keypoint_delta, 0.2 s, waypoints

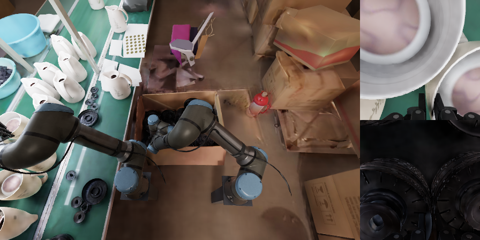R -195 1313 484, -1 98 -18, 100 0 -5, 13. L -989 904 388, -6 98 17, -48 -17 86, 13. Camera 1088, -1 88 47, 100 1 0

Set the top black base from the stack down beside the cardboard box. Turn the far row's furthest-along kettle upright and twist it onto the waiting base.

R500500500512499499487499500 L500499501506504486494499509
